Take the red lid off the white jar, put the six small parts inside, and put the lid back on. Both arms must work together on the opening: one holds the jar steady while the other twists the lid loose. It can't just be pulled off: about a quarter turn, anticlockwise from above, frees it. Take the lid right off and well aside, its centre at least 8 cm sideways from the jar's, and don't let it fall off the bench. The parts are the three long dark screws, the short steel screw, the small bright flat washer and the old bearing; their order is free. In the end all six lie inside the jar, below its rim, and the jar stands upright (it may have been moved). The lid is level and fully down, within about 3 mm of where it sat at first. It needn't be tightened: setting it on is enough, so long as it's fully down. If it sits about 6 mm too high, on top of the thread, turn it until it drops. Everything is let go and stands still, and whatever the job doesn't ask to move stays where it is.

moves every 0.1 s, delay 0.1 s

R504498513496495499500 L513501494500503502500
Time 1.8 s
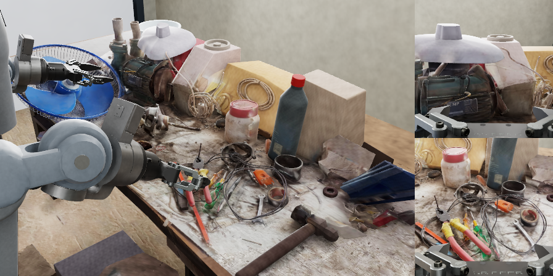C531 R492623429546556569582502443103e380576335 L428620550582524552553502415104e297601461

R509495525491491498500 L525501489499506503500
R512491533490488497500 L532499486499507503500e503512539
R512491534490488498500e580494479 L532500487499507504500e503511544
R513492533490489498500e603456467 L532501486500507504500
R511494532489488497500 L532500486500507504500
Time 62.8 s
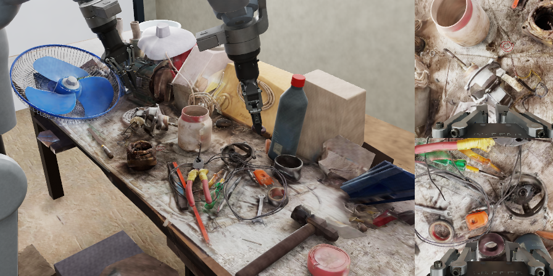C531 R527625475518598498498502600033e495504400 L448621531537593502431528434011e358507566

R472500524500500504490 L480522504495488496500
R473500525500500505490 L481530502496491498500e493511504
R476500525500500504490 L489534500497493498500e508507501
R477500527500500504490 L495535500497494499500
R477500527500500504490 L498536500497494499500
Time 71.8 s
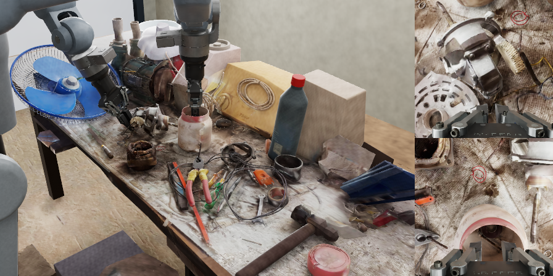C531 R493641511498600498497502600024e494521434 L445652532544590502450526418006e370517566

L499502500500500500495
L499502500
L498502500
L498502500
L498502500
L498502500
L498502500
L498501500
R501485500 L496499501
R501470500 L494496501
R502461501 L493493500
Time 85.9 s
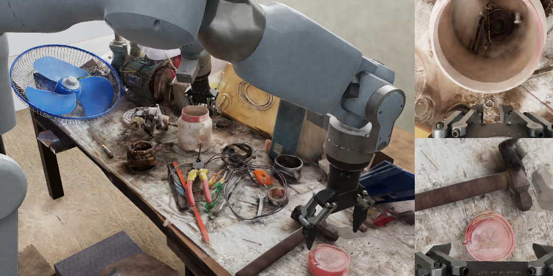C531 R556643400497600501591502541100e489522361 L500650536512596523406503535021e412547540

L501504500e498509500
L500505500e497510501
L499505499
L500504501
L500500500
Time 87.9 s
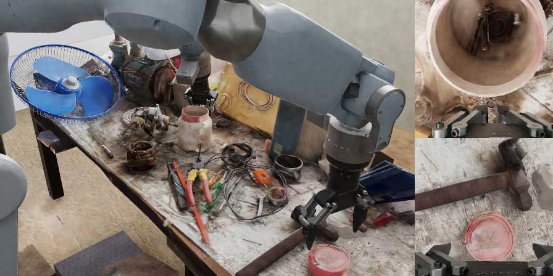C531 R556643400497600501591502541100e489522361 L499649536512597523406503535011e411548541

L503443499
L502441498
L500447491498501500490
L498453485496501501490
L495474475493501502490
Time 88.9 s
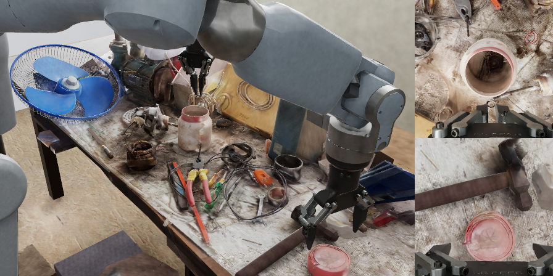C531 R556643400497600501591502541100e489522361 L495620521506600507406503535011e410531544

L498501490497501501490
L497501489497500501490e503492497
L497502490497500502490e503489496
L499500494
L500500494498500500490
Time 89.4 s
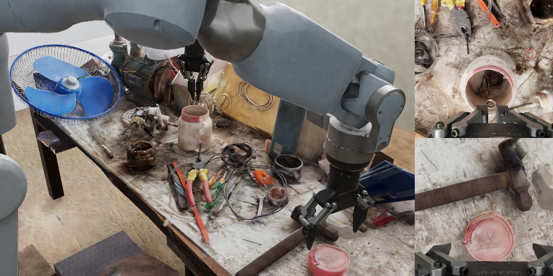C531 R556643400497600501591502541100e489522361 L494621515503600502407502536011e411529543

L499500493
L498500493498500501490
L498501492497501501490e502493497
L499500495e502492497
L501498502
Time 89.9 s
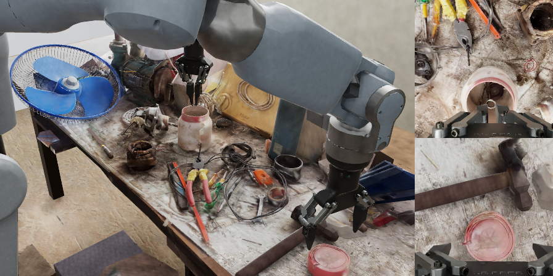C531 R556643400497600501591502541100e489522361 L493622512502600498407502536011e411529542

L501498500
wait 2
L502510500
L502521501501499500490
L500529501
L500526500
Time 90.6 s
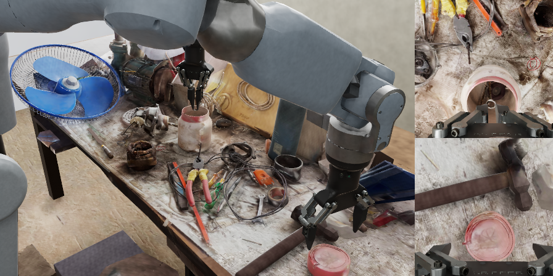C531 R556643400497600501591502541100e489522361 L493627512502600498407502536011e412530541

L500521501
L500512501
L500510501
L501510500
L500512500
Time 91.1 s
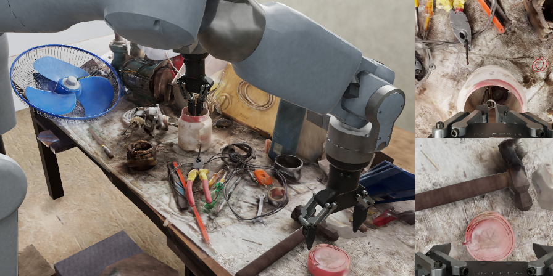C531 R556643400497600501591502541100e489522361 L493635512502600499406502535011e413535540

L500509500
L500508501
L500508501
L500508500
L500507500
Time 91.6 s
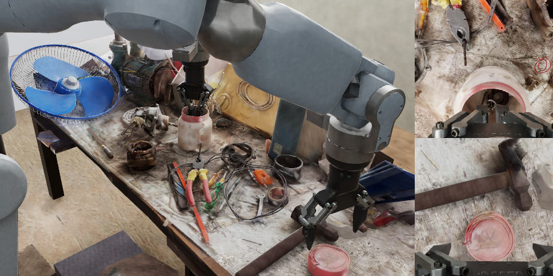C531 R556643400497600501591502541100e489522361 L493640512502600499406502535011e414537540

L500504500500501500514
L500501501500501500508
L501500500500500500506
hold
hold
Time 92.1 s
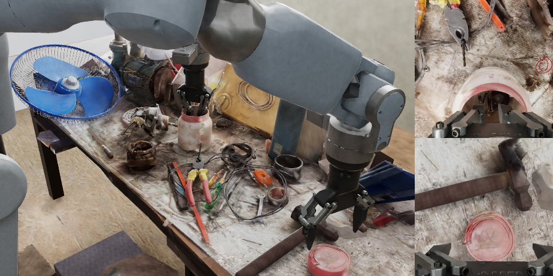C531 R556643400497600501591502541100e489522361 L493641512501600499407502536019e414538539

hold
hold
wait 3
R500509499
R499517498
R498514497
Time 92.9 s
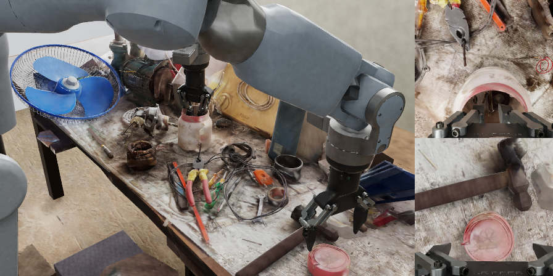C531 R556645400497600501591502541100e489523362 L493641512502600499407502536019e414538539

R499512498
R500512500
R499512500
R500506500
R500505501500499500492
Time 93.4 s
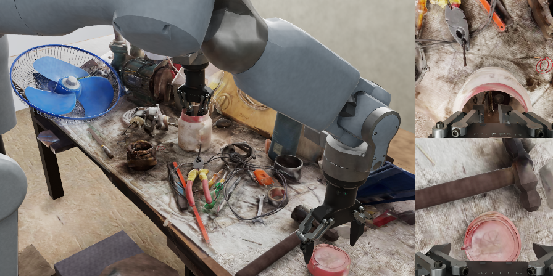C531 R555651400497600501591503541100e491525364 L493641512501600499407502536019e414538539

R500506501500499500492
R500507501500500500494
R500506500
R500506500
R500506501
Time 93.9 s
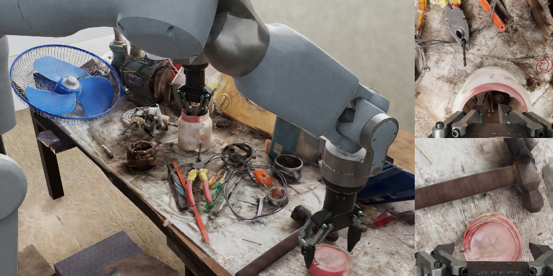C531 R556654400497600501591502542092e491526365 L493641512501600499407502536019e414538539

R500503501500500500460
R500501501500500500460
R500500501500500500460
R500500501500500500460
R500500500500500500460
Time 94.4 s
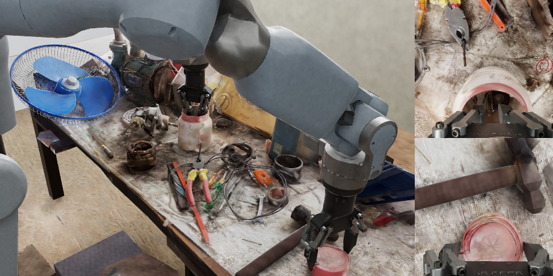C531 R556655400497600501591502542077e492526365 L493641512501600499407502536019e414538539

R500500500500500500460
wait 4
R500477500500496500490 L500477500
R500453500500493500490 L500455500
R501441506501491499490 L501441502
R497442509501490500490 L497444502
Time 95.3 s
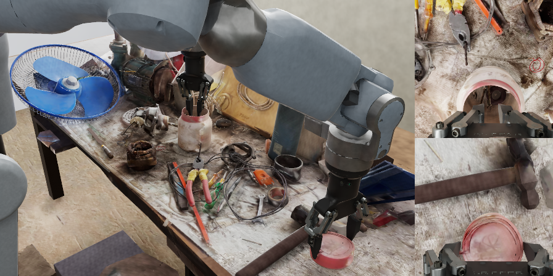C531 R556640399497600499587503549077e489522361 L493627512501600499406502535019e411531542

R492455516501490500490 L486462506501501498500
R490466521501491500490 L479477509502501496500
R490483516501494500490 L481492506
R490490519501493500490 L479496504501502498500
R485493524500491500490 L473498508502502497500e475484518
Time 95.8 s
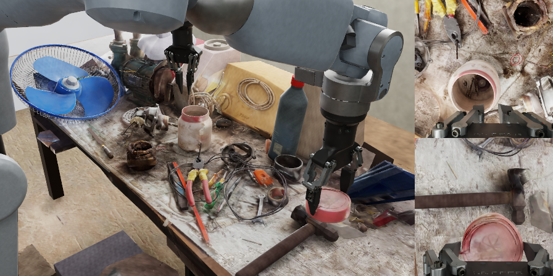C531 R552626406497600500580502560077e486517357 L485616515505600500407505536019e402521550

R482493532500490500490 L467497514502501497500e469481520
R481496533500491500490 L466497510502502497500
R481500532500491500490 L466498511502502497500
R481500532500491500490 L466498510502502497500
R481500531500491500490 L466498510502502496500
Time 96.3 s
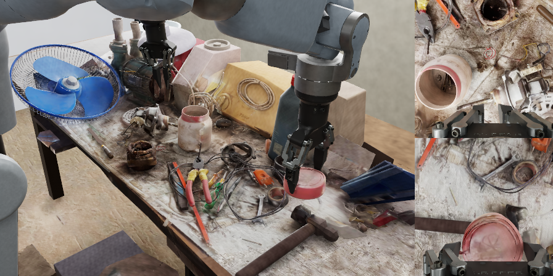C531 R544624420497600500571502570077e487515360 L471615522511599504407509537019e388516558

R481500532500491500490 L466498510502502496500
R481500532500491500490e507490519 L466498510502502497500
R480501532500492501490e507490520 L467498509502502497500
R481500530499492500490 L467498510502502497500
R481500531500491500490 L466498510502502497500
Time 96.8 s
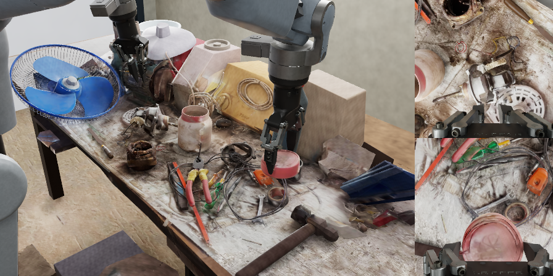C531 R536624436497600499560502580077e490511368 L455613529517598507409513539019e370514565

R480500531500491500490 L467497510502501497500
R480501531500492501490 L466498509502501497500
R480501531500492501490 L467498509502501497500
R481501531500491500490 L466498509502501497500
R481501531500490500490 L480498504
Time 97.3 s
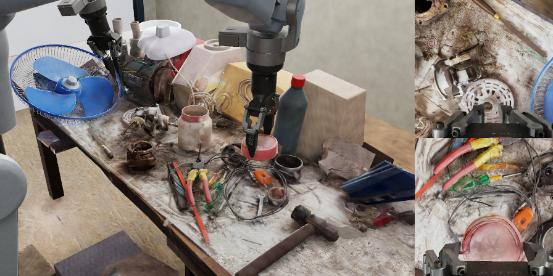C531 R527624452497600499548502588077e494509379 L438612535523597511410516540019e351513569

R480501531500490500490 L493500499
R480501531500489501490 L500499498
R480501531500489501490
R482501531500489500490
R482501531500489500490
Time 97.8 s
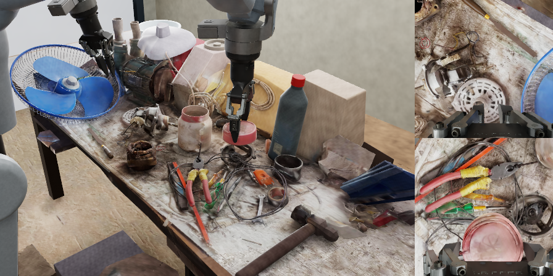C531 R517624469497600498529503596077e496507393 L435612536524596512410517541019e345513569

R482502531500489500490
R483502530500489500490
R484501530500489500490
R484501531500490500490
R484501531500490500490
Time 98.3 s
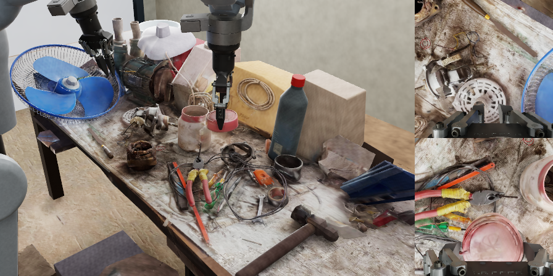C531 R508624485498600498510503599077e496507407 L435612536524596512410517541019e345513569

R483501531500489500490
R484501531500489500490
R484501531500489500490
R486501528500490499490
R488501523500492499490
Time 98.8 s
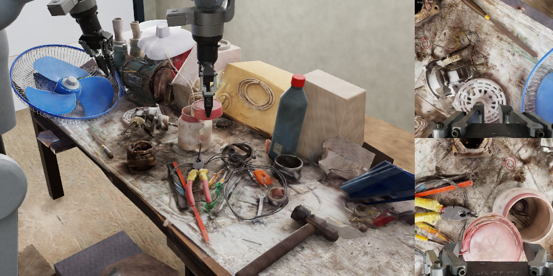C531 R500625500498600497491503600077e495508420 L435612535524596512410517541019e345513569

R490501518500494500490
R495501510500497500490
R496500509500497500490
R496500509500496500490
R495500510500496500490
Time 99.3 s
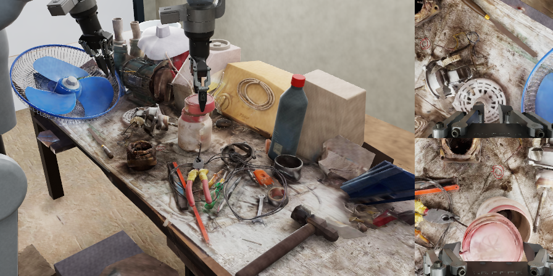C531 R496625506498600497485502599077e493509427 L435612536524596512410517541019e345513569

R497501507
R497501506500498500490
R497501505
R497500505500498500490
R497500505500497500490
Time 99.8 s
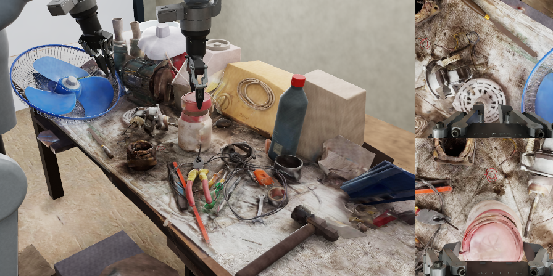C531 R494625510498600497481502598077e493509430 L435612536524596512410517541019e345513569

R498500505
R499500503
hold
hold
hold
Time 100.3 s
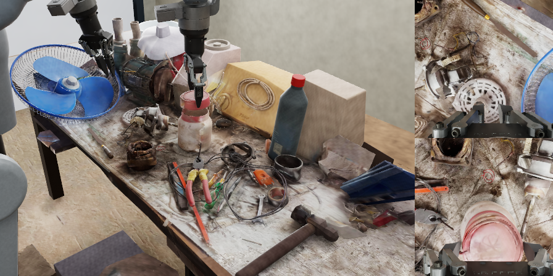C531 R493625511498600497479502598077e492510431 L435612536524596512410517541019e345513569

R500503499
R499505499
R500505499
R500505499
R500506499
R500507499
R501507500
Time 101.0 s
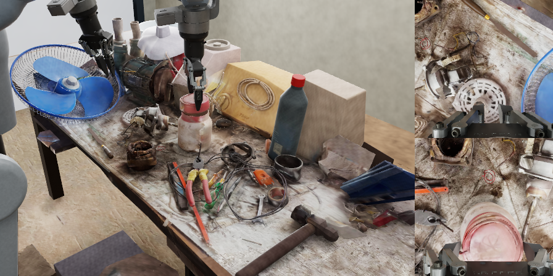C531 R493627511498600497478502598077e492511432 L435612536524596512410517541019e345513569

R500507500
R500506500
R500506500
R500507500e503510499
R500507500e503510499
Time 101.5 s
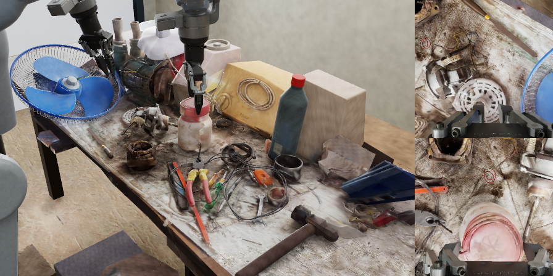C531 R493630511498600497478502598077e493512432 L435612536524596512410517541019e345513569

R500506500
R501506500
R501506500
R500507500
R500507500
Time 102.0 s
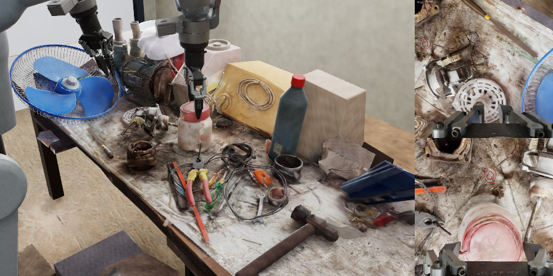C531 R493633511498600497478502598077e493515432 L435612536524596512410517541019e345513569

R500507500
R501504500
R500503499
R500500500
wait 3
R500500500500500500519
R500500500500500500519
